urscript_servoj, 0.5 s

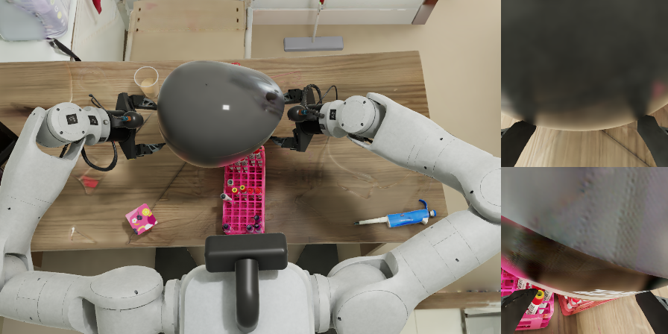R joints 39 -35 -56 -110 67 0 24, 446 -77 227, 31 70 -64, 95 -16 28, 82. L joints 57 -17 -62 -106 -29 18 -64, 431 193 250, 30 -65 -69, -95 -13 -30, 82. Camera -46 -6 1268, 34 -1 -94, -3 -100 0
servoj([0.6741, -0.6184, -0.9812, -1.9184, 1.1615, 0.0010, 0.4255]) # right
rq_move(0) # right
servoj([0.9927, -0.2958, -1.0881, -1.8531, -0.4998, 0.3215, -1.1195]) # left
rq_move(0) # left

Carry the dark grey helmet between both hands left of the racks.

servoj([0.6026, -0.7130, -0.8962, -1.9090, 1.1980, -0.0297, 0.3949]) # right
servoj([1.0980, -0.1703, -1.1397, -1.8598, -0.6123, 0.2200, -1.0544]) # left
